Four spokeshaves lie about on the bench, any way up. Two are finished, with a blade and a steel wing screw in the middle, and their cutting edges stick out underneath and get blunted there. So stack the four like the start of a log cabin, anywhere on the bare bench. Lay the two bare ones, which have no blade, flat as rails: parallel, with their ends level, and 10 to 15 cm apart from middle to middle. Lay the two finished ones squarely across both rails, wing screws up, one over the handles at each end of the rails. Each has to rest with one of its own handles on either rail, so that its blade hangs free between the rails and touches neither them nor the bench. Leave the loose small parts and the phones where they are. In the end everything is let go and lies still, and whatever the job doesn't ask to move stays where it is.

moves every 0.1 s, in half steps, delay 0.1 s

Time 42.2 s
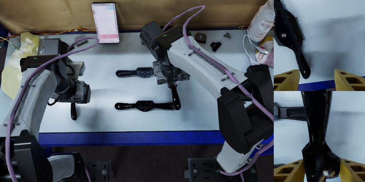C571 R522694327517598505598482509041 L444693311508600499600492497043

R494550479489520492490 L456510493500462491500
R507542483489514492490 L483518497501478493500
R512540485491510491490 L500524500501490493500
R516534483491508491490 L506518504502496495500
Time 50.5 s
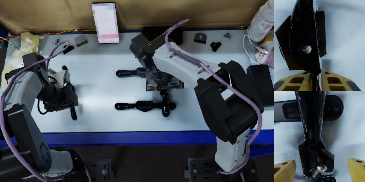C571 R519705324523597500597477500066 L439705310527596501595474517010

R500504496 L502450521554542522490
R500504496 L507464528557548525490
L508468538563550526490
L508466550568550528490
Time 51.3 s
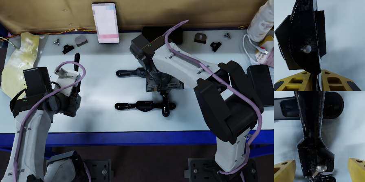C571 R519705324523597500597477500066 L442698312516591539595496469010

L518442576581554526490
L521436577585556526490
L521430577587556525490
L524426578588556527490
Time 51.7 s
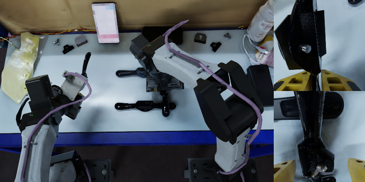C571 R519705324523597500597477500066 L445697317520580557585516449010

L523420576590556526490
L522414574592556527490
L523412571593556529490
L526410568593558529490
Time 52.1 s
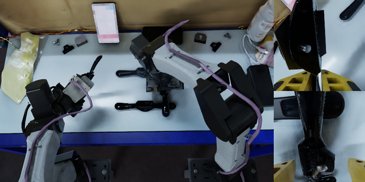C571 R519705324523597499597477500066 L448695323529563572569538438010

L528406564596558530490
R496480502 L526402561598558529490
R492460502 L528400555599558531490
R475422504499492512500 L528398551601558531490
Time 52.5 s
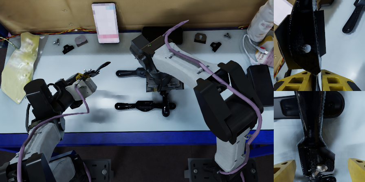C571 R519705323523597499597477500066 L451692330543544579550560438010

R459392507500484522500 L531398543602558533490
R425378511499472538500 L528400537597554531490
R400372511499460550500 L524396533594550531490
R376376512498454557500 L519400528586542528490
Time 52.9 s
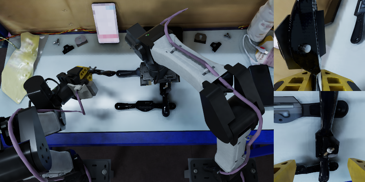C571 R511693326513599500599487506066 L455689336560524577532580450010

R367382507497450560500 L514414520574536525490
R366392505494448559500 L513432507557526520490
R366406505492446558500 L508444503544520516490
R377418505490450555500 L504456500533512512490
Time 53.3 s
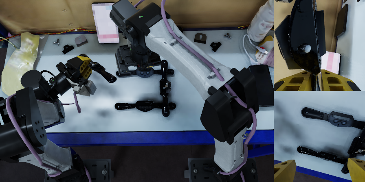C571 R491675331483599501595516528066 L457682340570510571519593469010

R386422502492452551500 L501464502525508510490
R409442493494460541500 L499470503522504507490
R424460487495466534500 L497474504519504506490
R449484483496476522500 L497476504516502505490
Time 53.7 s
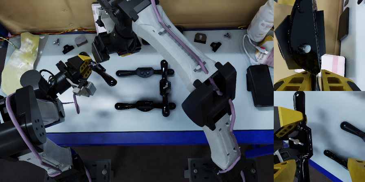C571 R474666333462592493581537545066 L458680339572507569516595473010

R465496489497484515500 L496476505516502505490
R479496495499490512500 L496474505516502505490
R486492498503494510500 L496474505516502505490
R487490502503494510500 L496476505515502503490
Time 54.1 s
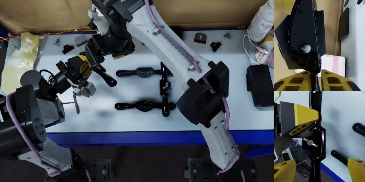C571 R470666331458590487577542548066 L458680339572507569516595474010

R487490502505496509500 L496476505513502504490
R488486504505496511500 L496476505513500504490
R488486504505496511500 L496476505513500504490
R488482504505496511500 L496476505513500504490
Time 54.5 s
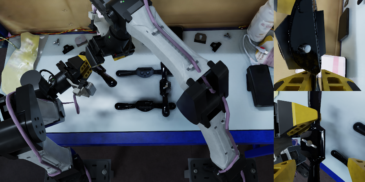C571 R470668331459590486577543547066 L458680339573506569516595474010

R487476505508496512500 L496476505513500504490
R487476505508496512500 L496476505513500504490
R487476505507496510500 L496476505513500504490
R488476504507496510500 L496476505513500504490
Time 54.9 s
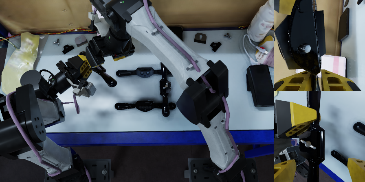C571 R470668331459590486577543547066 L458679339572506569516596475010

R488476504507496510500 L495480503511500503490
R488476504507496510500 L496486502507500501490
R488476504507496510500 L498490501
R488476504507496510500 L500492500
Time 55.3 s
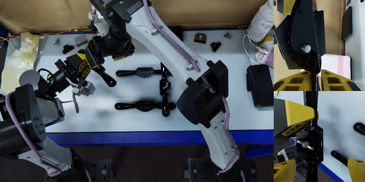C571 R470668331459590486577543547066 L458678340572504569514597479010

R489476505507496510500 L500494500
R491478505507496510500
R495482503505498506500
R496486502503498505500
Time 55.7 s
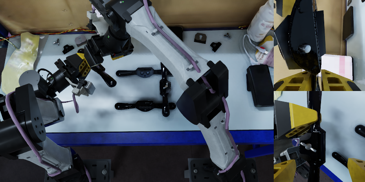C571 R469667331457589487575544549066 L458677340572504569514597480010

R498486501
R498486501
R500488500
R500490500
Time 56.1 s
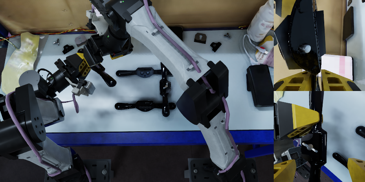C571 R469666331456589487575544549066 L458677340572503569514597480010

R501490502
R501490502
R497494499505500502500
R492498497506502499500
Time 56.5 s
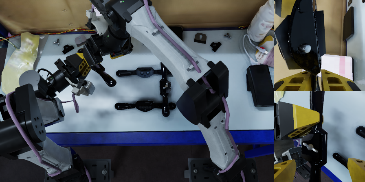C571 R469666331456589487575544550066 L458677340572503569515597480010

R488502495508504498500
R487500496510506497500
R490500498510508497500
R492494502512510496500
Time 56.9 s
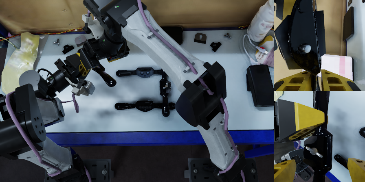C571 R466669329457589487575543551066 L458677340572503569515597480010

R493490504514510497500
R496488506513510498500
R499490507509508500500
R500494509507508501500
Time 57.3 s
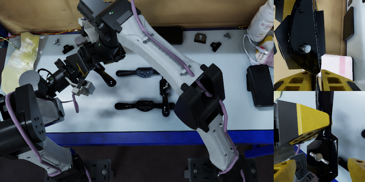C571 R464670329458590491576540551066 L458677340572503569515597480010

R502500508506506499500
R501502506506506499500
R497502504507504501500
R496504505505504502500
